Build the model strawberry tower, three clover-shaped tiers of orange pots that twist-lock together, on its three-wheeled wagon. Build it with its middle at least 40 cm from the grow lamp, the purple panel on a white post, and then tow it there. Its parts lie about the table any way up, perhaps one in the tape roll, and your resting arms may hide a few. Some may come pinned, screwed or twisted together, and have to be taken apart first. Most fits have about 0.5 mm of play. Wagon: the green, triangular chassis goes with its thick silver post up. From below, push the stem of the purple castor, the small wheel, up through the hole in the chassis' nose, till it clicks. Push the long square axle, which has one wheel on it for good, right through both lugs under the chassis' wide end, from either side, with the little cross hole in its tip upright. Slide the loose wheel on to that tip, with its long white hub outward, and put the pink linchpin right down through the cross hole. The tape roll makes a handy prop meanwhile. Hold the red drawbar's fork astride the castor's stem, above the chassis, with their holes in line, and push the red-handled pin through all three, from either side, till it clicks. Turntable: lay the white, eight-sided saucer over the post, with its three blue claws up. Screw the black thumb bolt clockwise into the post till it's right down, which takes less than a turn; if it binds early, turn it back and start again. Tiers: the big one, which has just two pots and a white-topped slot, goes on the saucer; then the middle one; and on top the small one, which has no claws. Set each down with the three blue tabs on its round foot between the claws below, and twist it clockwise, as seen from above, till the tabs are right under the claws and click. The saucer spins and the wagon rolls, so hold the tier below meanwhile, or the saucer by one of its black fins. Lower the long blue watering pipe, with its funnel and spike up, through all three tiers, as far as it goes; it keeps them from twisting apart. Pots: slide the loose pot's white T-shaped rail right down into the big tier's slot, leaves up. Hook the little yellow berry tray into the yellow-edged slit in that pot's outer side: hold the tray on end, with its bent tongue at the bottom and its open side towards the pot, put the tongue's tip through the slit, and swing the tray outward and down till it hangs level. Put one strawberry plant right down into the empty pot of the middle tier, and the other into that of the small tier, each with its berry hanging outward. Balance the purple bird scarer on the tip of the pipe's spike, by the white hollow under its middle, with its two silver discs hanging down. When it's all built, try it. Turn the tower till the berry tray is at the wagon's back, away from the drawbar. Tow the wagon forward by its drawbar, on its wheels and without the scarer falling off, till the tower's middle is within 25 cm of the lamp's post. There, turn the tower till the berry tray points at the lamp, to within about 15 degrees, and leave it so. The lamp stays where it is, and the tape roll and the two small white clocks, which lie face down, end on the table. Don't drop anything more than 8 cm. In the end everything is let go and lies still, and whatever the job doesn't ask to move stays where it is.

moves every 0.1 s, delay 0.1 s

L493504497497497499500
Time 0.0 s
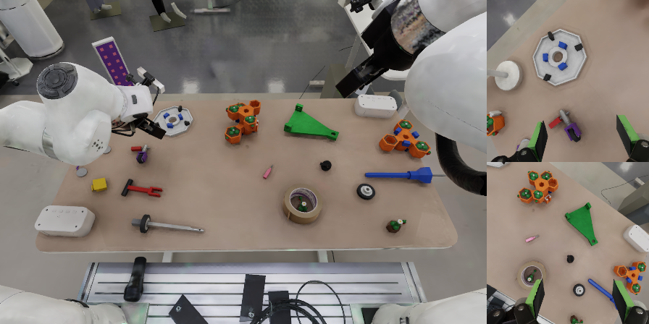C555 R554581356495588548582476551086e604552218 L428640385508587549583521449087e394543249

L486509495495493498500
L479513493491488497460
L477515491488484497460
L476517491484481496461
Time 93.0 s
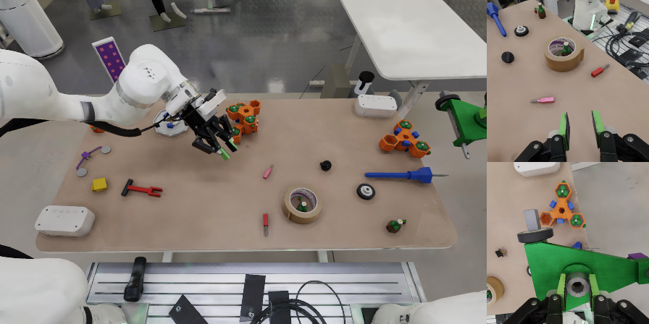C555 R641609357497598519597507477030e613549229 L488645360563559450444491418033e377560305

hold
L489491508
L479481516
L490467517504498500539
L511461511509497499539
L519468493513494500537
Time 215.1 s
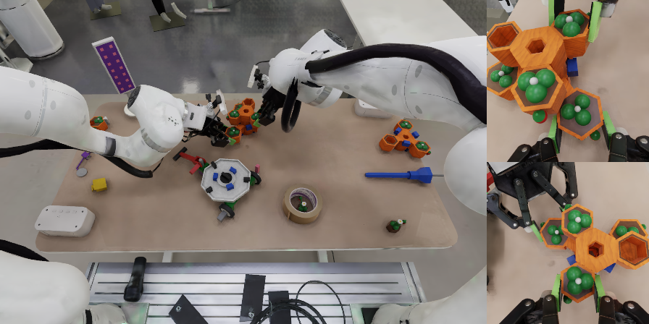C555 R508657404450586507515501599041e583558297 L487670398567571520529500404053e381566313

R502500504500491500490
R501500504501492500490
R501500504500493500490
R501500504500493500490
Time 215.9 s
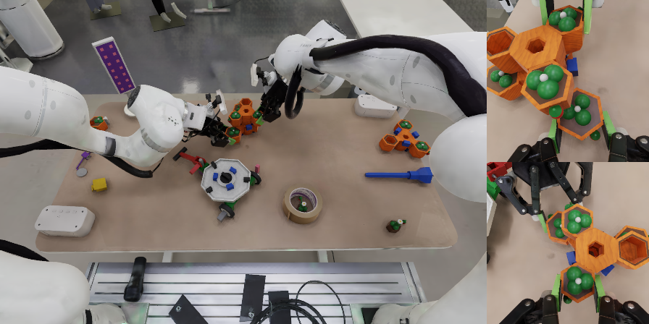C555 R509657406449586497496501600041e584562303 L487670398567571520529500404053e381566313

R501500503500496500490
R500500502
hold
hold
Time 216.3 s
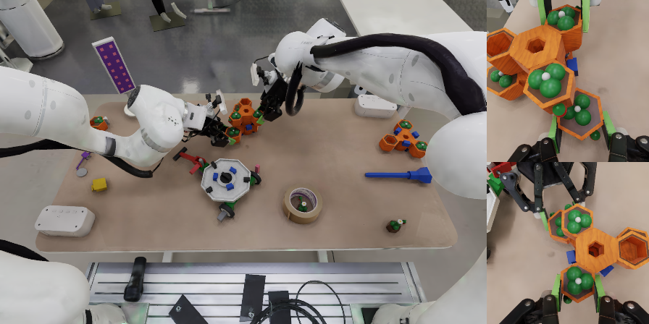C555 R510657407449586495493501600041e584563304 L487670398567571520529500404053e381566313

hold
R500487501
R500473501
R516464499501497499490
R533467495500494499490
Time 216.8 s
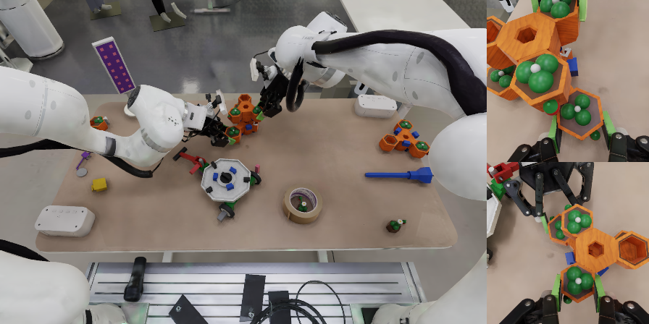C555 R511648407449586496492499600041e586561302 L486670398567571521529500404053e381566313

R550490493499491500490
R553504493499489500490
R553513492499487500490
R552510493499487500490
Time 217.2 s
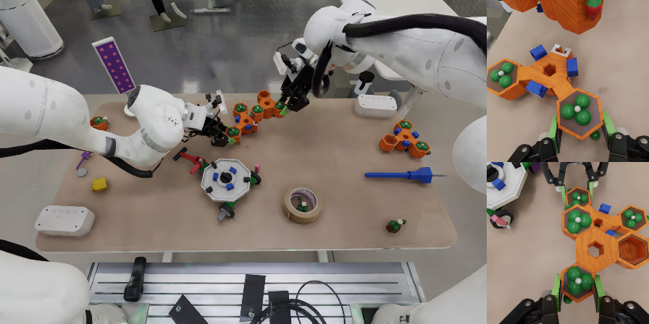C555 R533648405451586488477500597041e592559300 L486670398567571521529500404053e381566313

R552510493499487500490
R553512494500487500490
R547515495500489500490
R543516495499490500490
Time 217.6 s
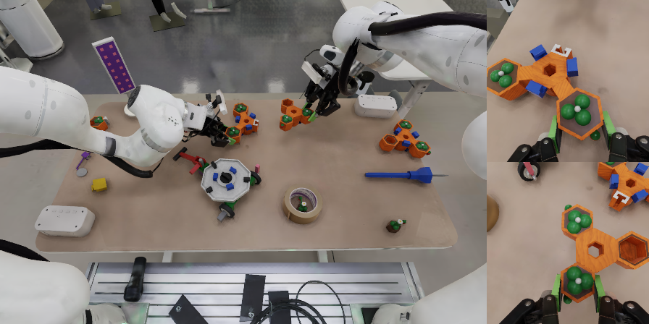C555 R554654403454587480461500592041e597560302 L487670398567571521529500404053e381566313

R531519495499492500490
R522521496499494500490
R509520498500497500490
R503518498
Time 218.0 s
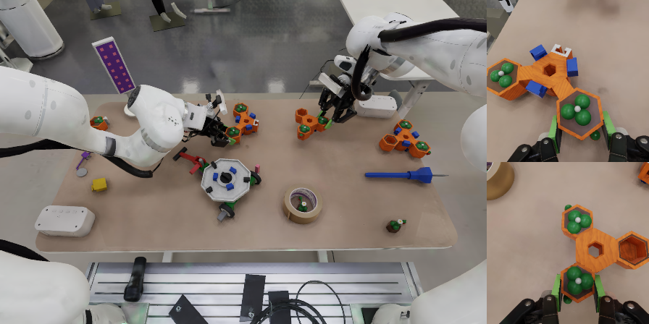C555 R565663401456587476453501588041e599562305 L487670398567571520529500404053e381566313

R500509499
R499501498
R499496499
R499497498
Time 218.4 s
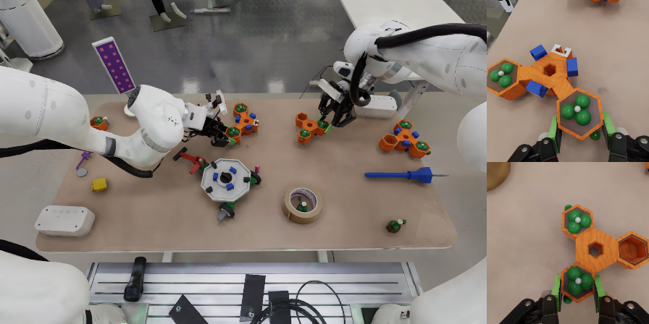C555 R565666402457587476453501588041e599563306 L487670398567571520529500404053e381566313

R499497498
R499497498
R499498499
hold
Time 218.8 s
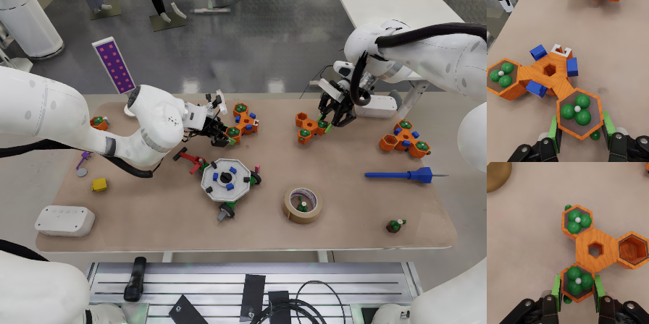C555 R565665401456587476453501588041e599563306 L487670398567571520529500404053e381566313

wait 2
R500503499
R500506499500500501490
R500508500
R500506502
R500505501
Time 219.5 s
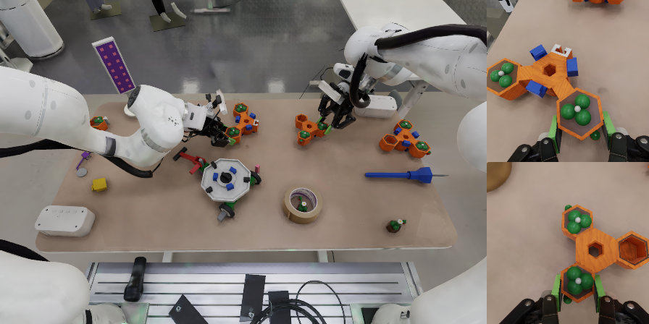C555 R565667401456586475453501588041e600563306 L487670398567571520529500404053e381566313

R500506501
R500508501500500501490
R499506501
R500501501
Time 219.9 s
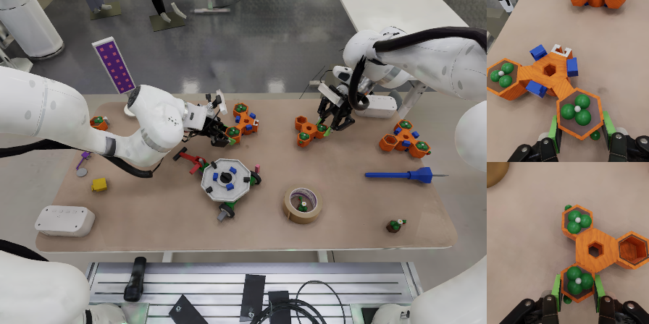C555 R565669401455586475453500588041e600563307 L487670398567571520529500404053e381566313

hold
hold
R500500501500500500516
R500500501500500500516
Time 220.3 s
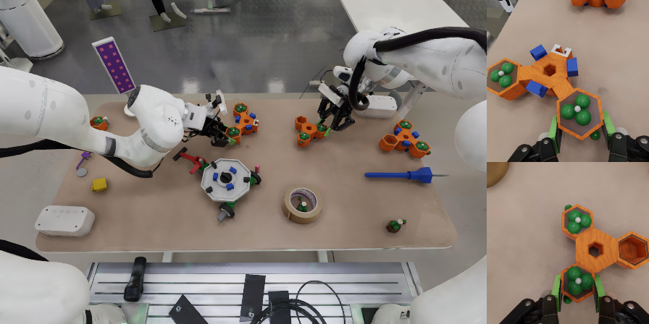C555 R565669401455586475453500588041e600564307 L487670398567571520529500404053e381566313

R500500501500500500516
R500501500500500500510
hold
hold
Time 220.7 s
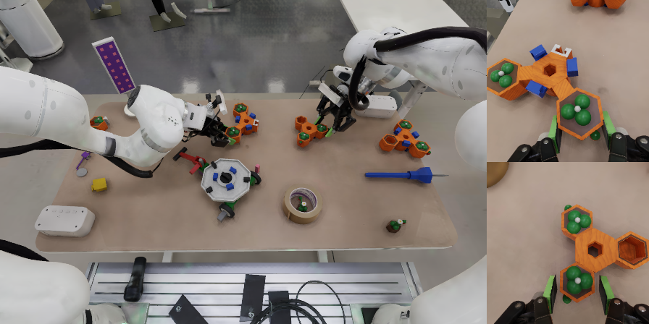C555 R565669401455586475453500588057e600563307 L487670398567571521529500404053e381564311

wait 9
R507487504 L500486500
R514473508 L500471500
R506460496499503501470 L496457485499501500490
R492459482499505502470 L491456470
R470474466499508503474 L484467452499503500490
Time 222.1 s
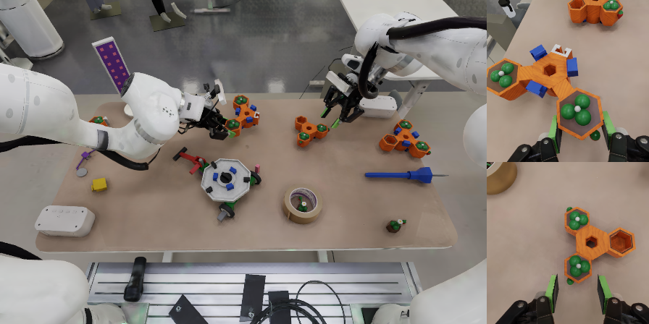C555 R566656400453585477456500590043e601560301 L486655393568571520528500404053e379558302

R461485459499511504485 L482475444500503501490
R457495456500512505495 L482481441500504500490
R476496474501507503500 L488489462e478494468
R476494475500508504500 L488488460499502500490
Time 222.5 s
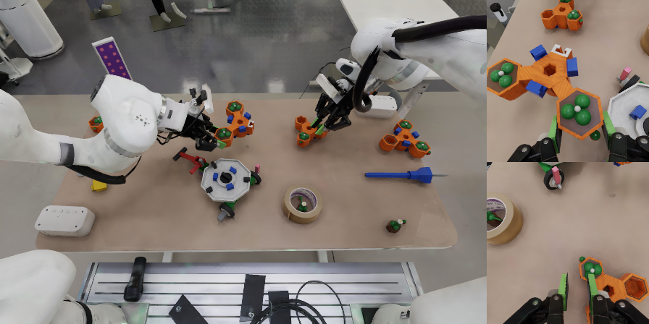C555 R551651385446583483468498595028e598550285 L479647373569571517524500403053e370551283

R469493470498511506500 L487484452500503500490
R457493456500513506500 L481482437500504501490
R457490455501514504500 L479486441500503501490
R460491459500514505500 L483488447499503500490
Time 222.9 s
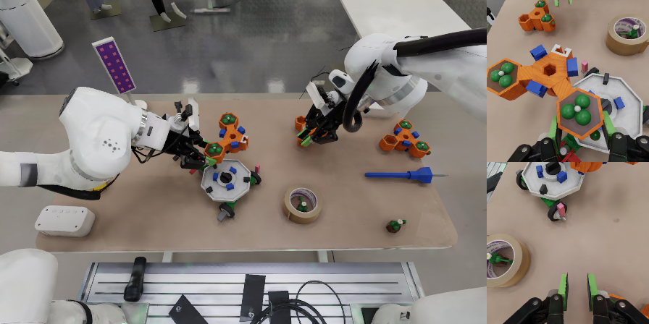C555 R536648371438578492485499599028e596546270 L473640353570570514519500402053e358552266

R461493460499513506500 L488500457
R459492459499513506500 L490510464
R458494461500511505500 L495518480
R459497464500510504500 L499519491
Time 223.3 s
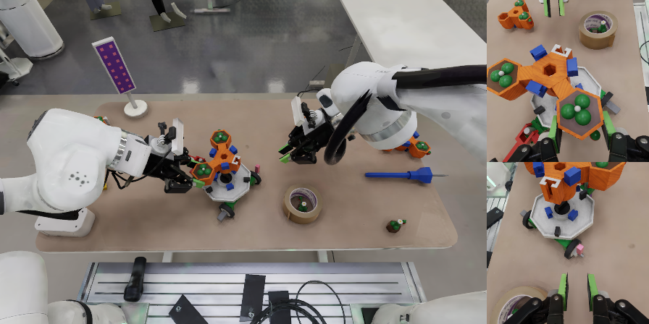C555 R519646355432573502503499600028e594544254 L469642338570570512518499402053e350556254

R464504476499507503500 L500512500
R469509485500505503500 L501505500
R476512495500503502500
R481514499
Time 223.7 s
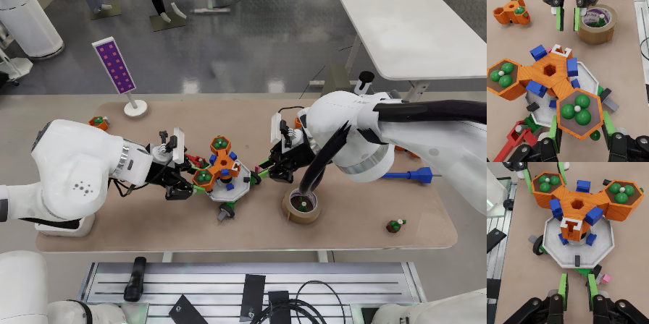C555 R506649347430571507511500599028e593544250 L469645339570570513518500402053e349556255

R490508502 L500501499
R496501503 L500501499
R500498501
R499498500
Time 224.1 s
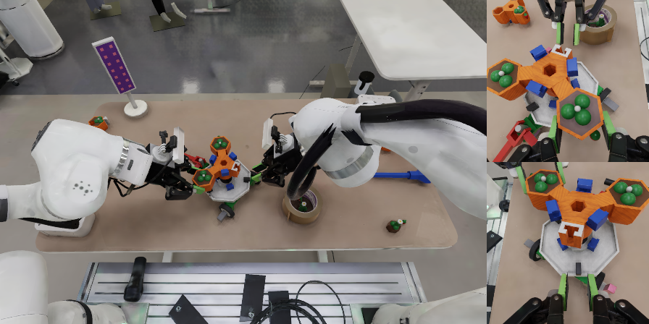C555 R504651348430571508511500599028e592544253 L469645338570571512518499402053e349556255

R499498500
R499498500
hold
hold
hold
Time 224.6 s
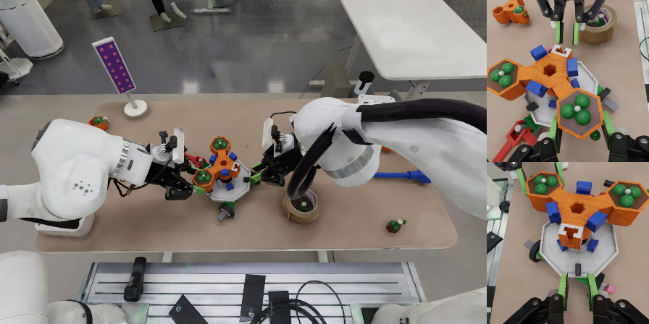C555 R504651348430571508511500599028e592544254 L469645338570571512518499402053e349556255

hold
R495505500500501501500
R491510501
R492510502
R492508504
R492505503
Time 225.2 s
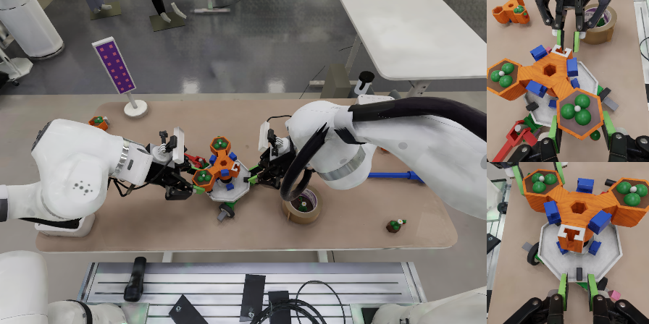C555 R501654348429570508512500599028e591544257 L469645338570571512518499402053e349556255

R492508501
R493508502
R496504502
R495504502
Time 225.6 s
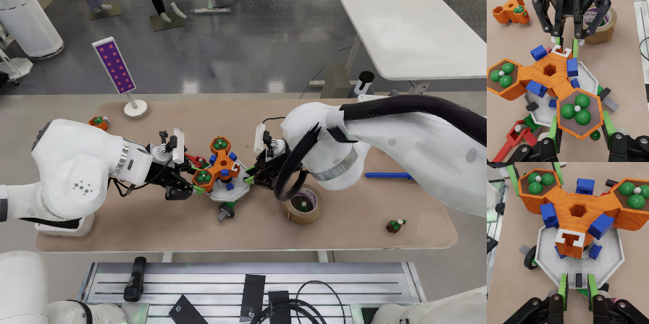C555 R499656348429570508512500599028e590545260 L469645338570571512518499402053e349556255

R494505501
R493506501
R495506502
R498503502
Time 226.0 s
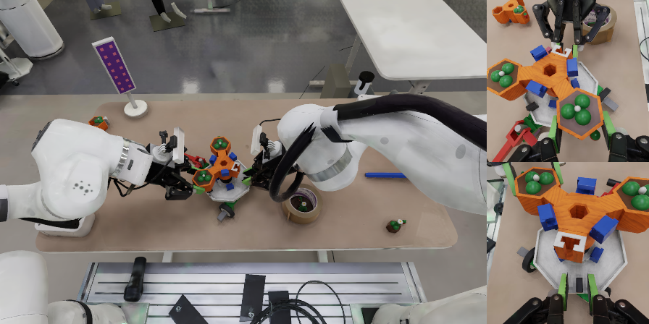C555 R497658348429570508512500599028e589545262 L469645338570571512518499402053e349556255

R499501501
hold
hold
R499501501500500500472
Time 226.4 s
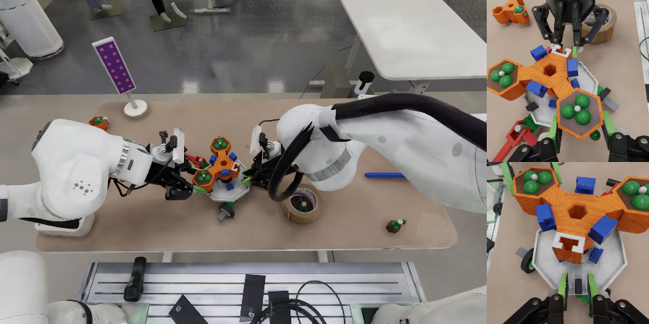C555 R497658348429570508512500599028e589545263 L469645338570571512518499402053e349556255

R499501501500500500472
R499501501500500500476
R500500500500500500486
R500500500500500500491
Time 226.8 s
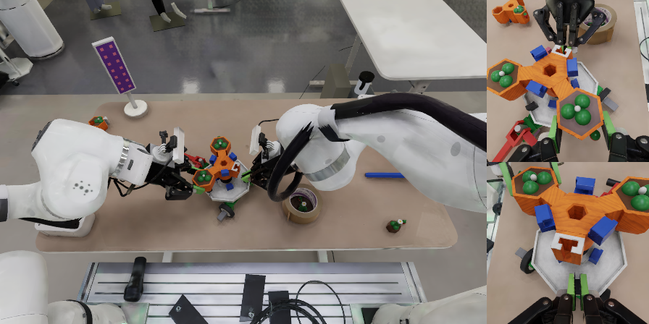C555 R496658349429570508512500599009e589545263 L469645338570571512518499402053e349556256

R500500500500500500491
R500500500500500500491
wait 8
L500504500500502500490
L500507501
L500508501501502500490
L500507501
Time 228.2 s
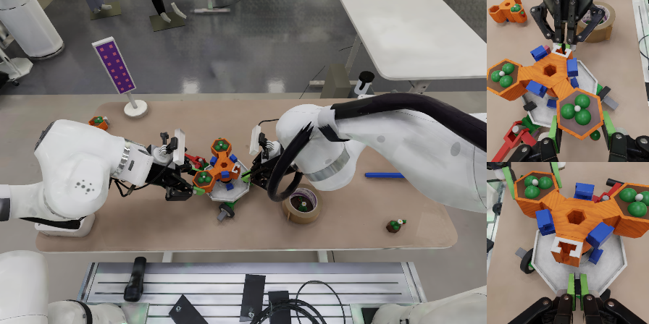C555 R496658349429570508512500599009e589545263 L469647339570571511516500401053e349556258

L500507500
L500508500
L500505500
L500503500
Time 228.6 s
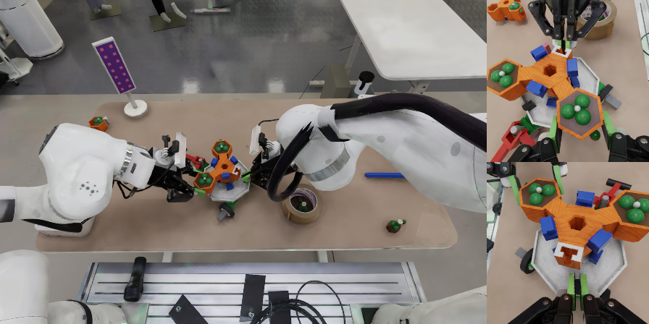C555 R496658349429570508512500599009e589545263 L469650339570571511516500401053e349556260

hold
hold
hold
L499502501500503499490
L498503502500505499490
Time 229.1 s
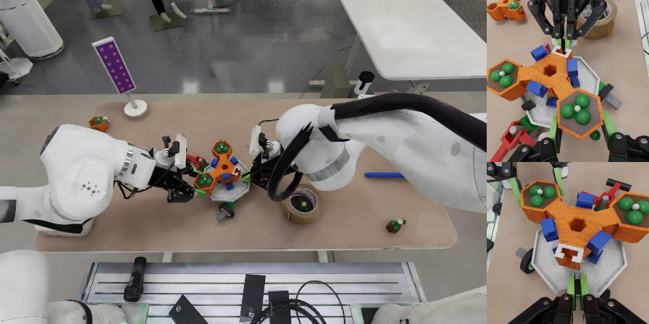C555 R496658349429570508512500599009e589545263 L469651339570571511514501401053e349556261

L497504503500507499490
L498504504500507500490
L498504503500505500490
L498504503500505500490
